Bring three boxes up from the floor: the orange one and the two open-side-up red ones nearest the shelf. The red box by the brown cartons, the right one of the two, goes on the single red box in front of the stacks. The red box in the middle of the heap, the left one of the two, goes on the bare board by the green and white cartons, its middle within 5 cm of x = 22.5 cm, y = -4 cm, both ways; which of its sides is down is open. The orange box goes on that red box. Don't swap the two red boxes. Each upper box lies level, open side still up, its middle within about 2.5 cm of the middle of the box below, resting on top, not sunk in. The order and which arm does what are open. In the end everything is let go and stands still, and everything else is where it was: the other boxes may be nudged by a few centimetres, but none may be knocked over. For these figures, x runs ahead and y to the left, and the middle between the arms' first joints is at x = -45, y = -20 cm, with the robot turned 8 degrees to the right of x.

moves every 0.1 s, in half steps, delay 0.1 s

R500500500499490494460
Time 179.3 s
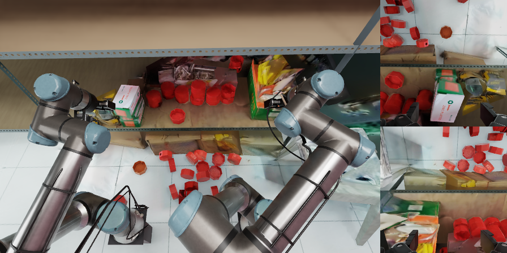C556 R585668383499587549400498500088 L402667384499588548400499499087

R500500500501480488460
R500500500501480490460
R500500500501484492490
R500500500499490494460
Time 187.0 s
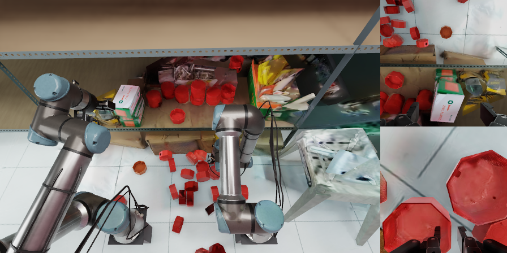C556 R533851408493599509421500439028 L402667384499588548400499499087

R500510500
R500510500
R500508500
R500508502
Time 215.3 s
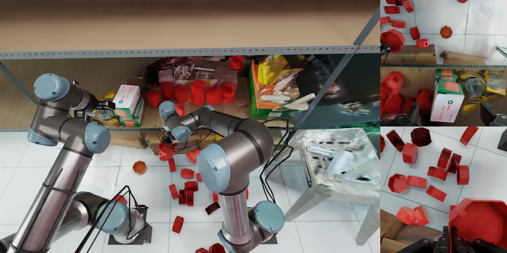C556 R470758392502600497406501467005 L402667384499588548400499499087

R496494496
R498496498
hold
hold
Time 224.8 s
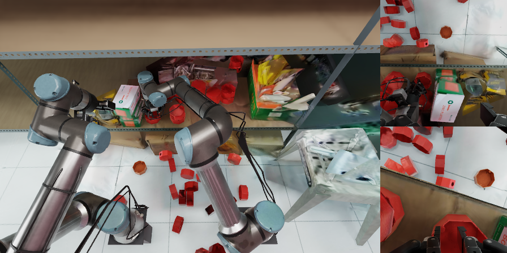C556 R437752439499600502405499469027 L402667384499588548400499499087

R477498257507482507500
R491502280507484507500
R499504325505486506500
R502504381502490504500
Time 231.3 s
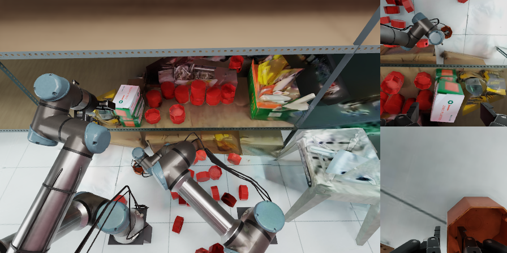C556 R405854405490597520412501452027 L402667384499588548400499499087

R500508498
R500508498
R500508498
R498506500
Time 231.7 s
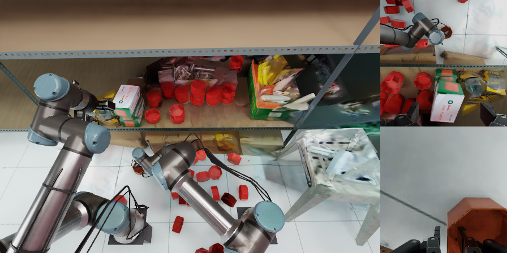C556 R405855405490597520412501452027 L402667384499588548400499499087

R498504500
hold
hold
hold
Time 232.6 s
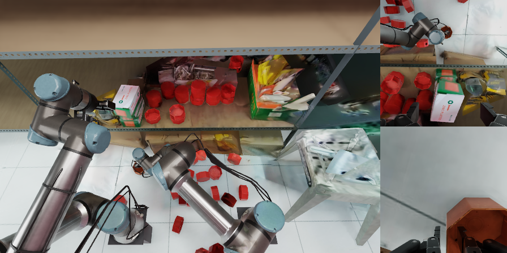C556 R405855405489597520412500452021 L402667384499588548400499499087

R502498500500500500485
hold
R502486500
R502474500
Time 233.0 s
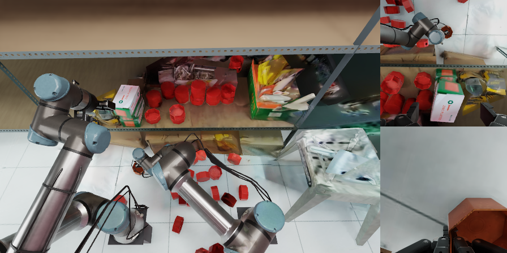C556 R405855405489597520412500452005 L402667384499588548400499499087

R500462500
R498452502
R498446502
R498446502
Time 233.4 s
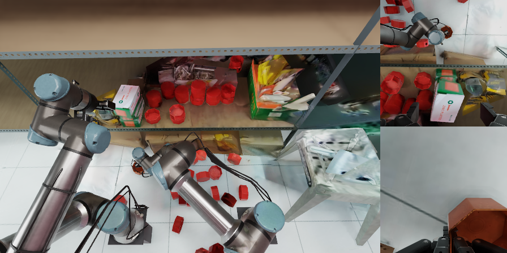C556 R405852405489597520412500452005 L402667384499588548400499499087

R500444502
R500444502
R500456502
R500468502
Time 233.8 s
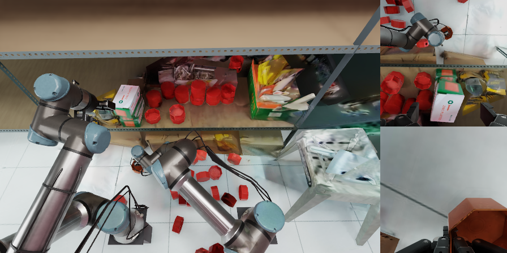C556 R405847405489597520412500452005 L402667384499588548400499499087

R500478502
R498486502
R498492502
R498496502
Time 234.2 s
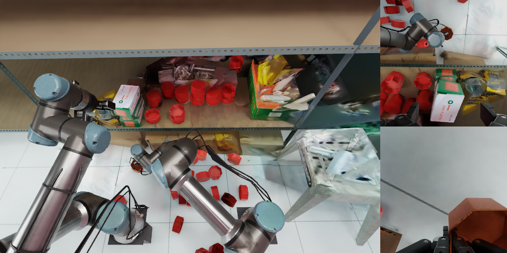C556 R405844405489597520412500452005 L402667384499588548400499499087

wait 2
R500482504
R507440513500498500496
R520380524
R539310531502494498496
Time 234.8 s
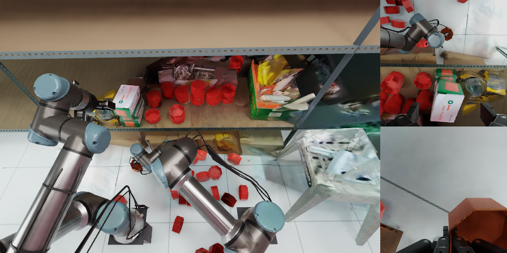C556 R405841406489597520412500452005 L402667384499588548400499499087

R561246533502492498496
R554286525502494498496
R578252515504492498496
R600230501504492498496
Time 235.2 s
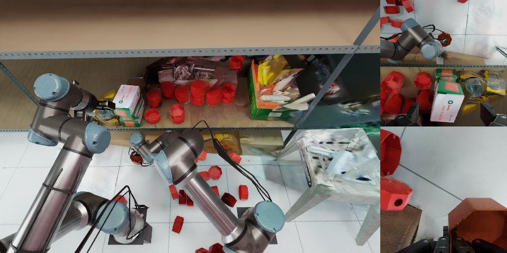C556 R409819409489597520413501450005 L402667384499588548400499499087

R586282497502494498496
R609260482504494498496
R625258465504492498496
R604310467502494498496
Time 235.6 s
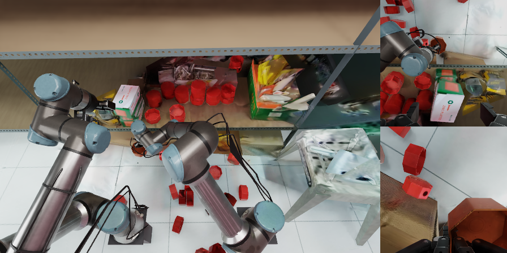C556 R421786410490597522415503448005 L402667384499588548400499499087

R616310454502494498496
R616328446502494498496
R613344442502494498496
R594378450
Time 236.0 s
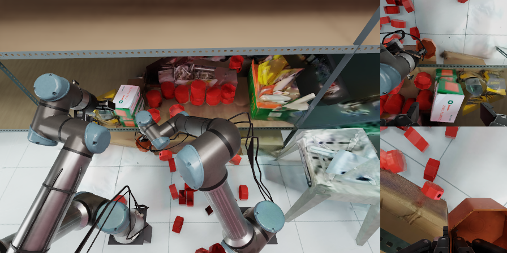C556 R435762405490597522416504445005 L402667384499588548400499499087

R567420462
R540454476
R523478486
R511490493
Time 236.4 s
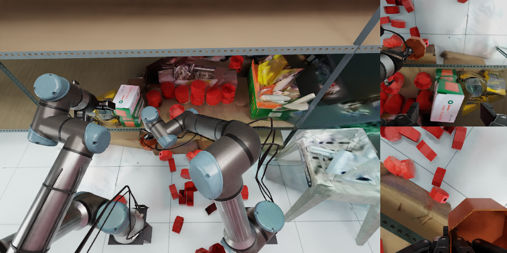C556 R444750400490597523417505444005 L402667384499588548400499499087

R506498495
hold
hold
hold
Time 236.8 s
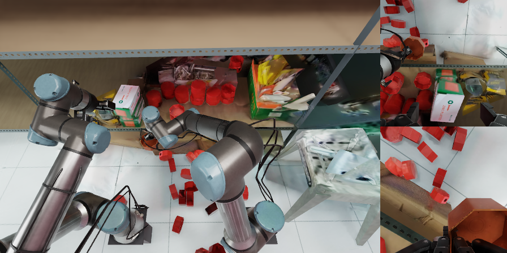C556 R444749400490597523417505444005 L402667384499588548400499499087

R497500512
R486498549
R475494603498496500496
R464492660496494500496
R460492710494492503496
R465494742494492503496
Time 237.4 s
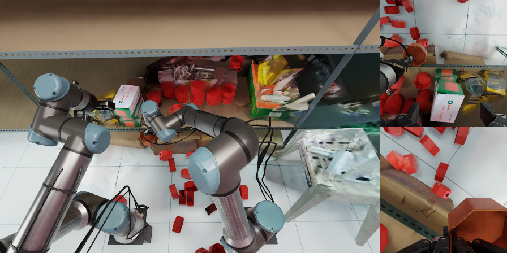C556 R442748410490597522418504443005 L402667384499588548400499499087

R476498755494492503496
R489504746494492503496
R501508715496492502496
R506508664496494502496
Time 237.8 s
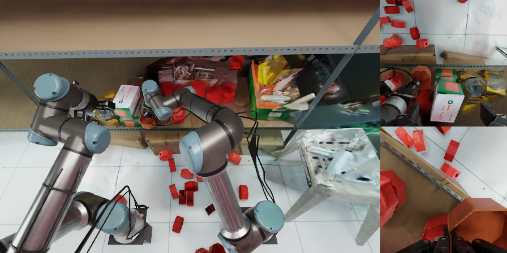C556 R438747439488597519420502440005 L402667384499588548400499499087

R507508608
R506508564
R503506534
R501506516
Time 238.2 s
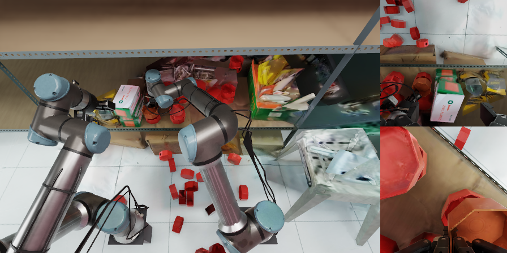C556 R439748454487597518421501439005 L402667384499588548400499499087

R501506508
R500506504
R500506502
R500504502
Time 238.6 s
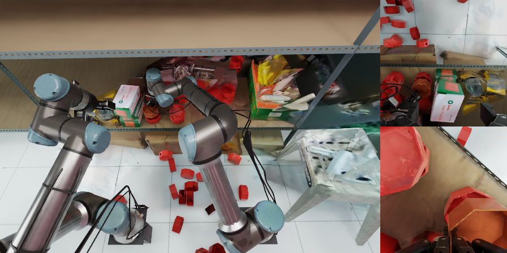C556 R439748456486597518421500438005 L402667384499588548400499499087

R500504500
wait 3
R500504500
R500508500
R502510500
R502512500
R502512500
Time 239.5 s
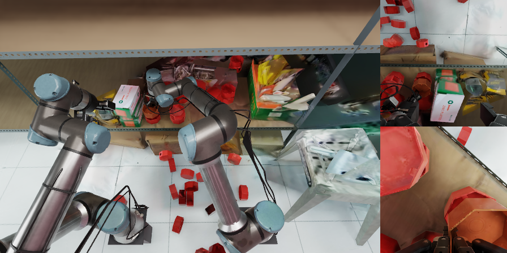C556 R439749456486597518421500438005 L402667384499588548400499499087

R502512500
R502510498
R500510498
R500510498
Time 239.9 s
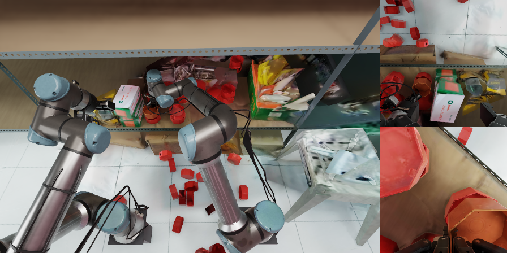C556 R439750456486597518421500438005 L402667384499588548400499499087

R500510500
R500510500
R500510500
R502510500
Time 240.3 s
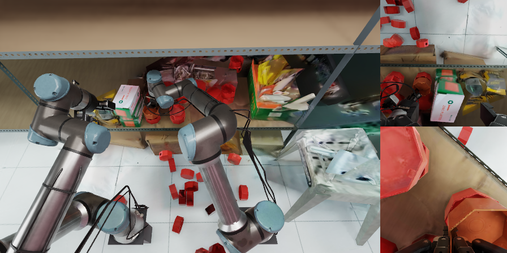C556 R439751456486597518421500438005 L402667384499588548400499499087

R502510500
R502508498
R502506500
R500504500
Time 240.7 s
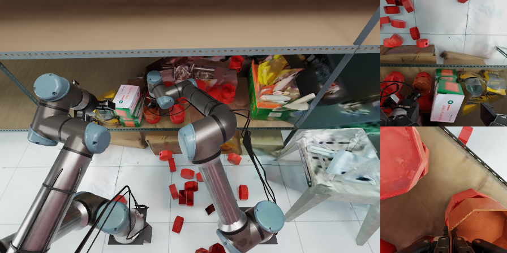C556 R439752456486597518421500438005 L402667384499588548400499499087

R500504500
hold
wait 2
R500500500500500500523
R500500500500500500523
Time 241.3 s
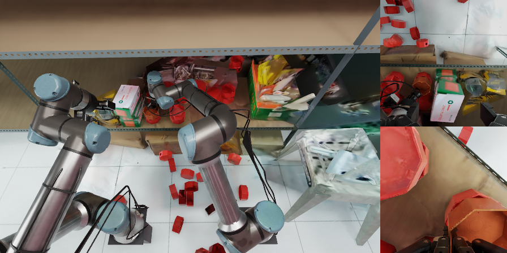C556 R439752456486597518421500438005 L402667384499588548400499499087

R500500500500500500523
R500500500500500500523
R500488500500500500514
R500476500
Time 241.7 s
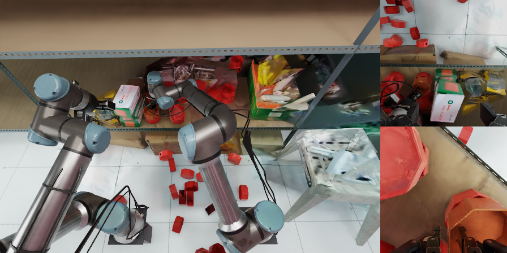C556 R439752456486597518421500438028 L402667384499588548400499499087

R500464500
R500452500
R500444500
R500442500
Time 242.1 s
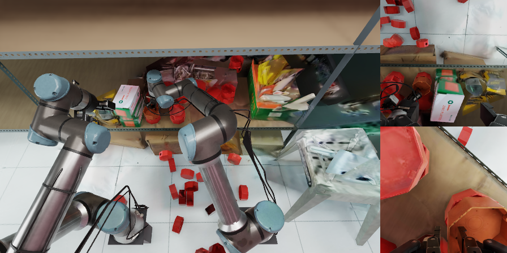C556 R440751456487598517421500438028 L402667384499588548400499499087

R500446500
R500458500
R500470500
R500478502
